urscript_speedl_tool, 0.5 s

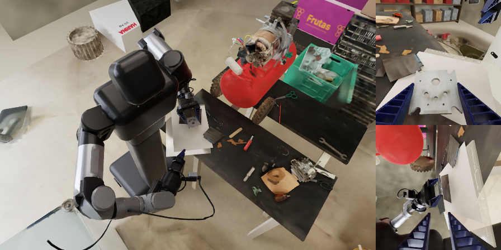R -12 1029 499, 38 26 89, -11 97 -24, 29. L 32 1089 727, 32 28 -90, -93 -8 -36, 71. Camera 1151, 0 84 54, 100 -1 0

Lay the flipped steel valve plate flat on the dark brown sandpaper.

speedl(in_tool([0.000, 0.000, -0.015, 0.00, 0.00, 0.00]), a=5) # right
rq_move(183) # right
speedl(in_tool([-0.066, -0.022, -0.085, 0.04, -0.12, 0.12]), a=5) # left
rq_move(118) # left
